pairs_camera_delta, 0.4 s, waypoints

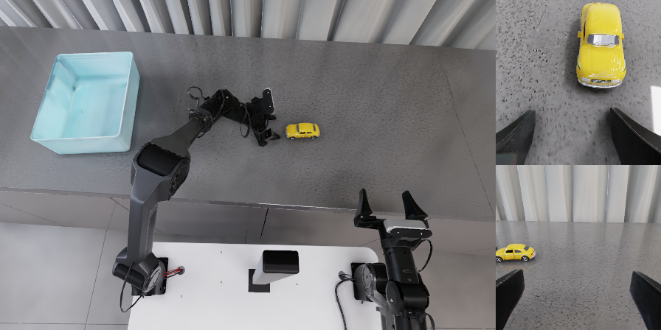R 335 75 672, 4 -87 48, 100 4 0, 99. L 78 -121 868, 71 20 67, 13 91 -40, 66. Camera 751, 0 -42 -91

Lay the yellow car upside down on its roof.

R: position x=+0 y=+0 z=+0 | L: position x=+13 y=-1 z=-32 rotation rx=+0.2 ry=+4.3 rz=+1.3 grip=-1
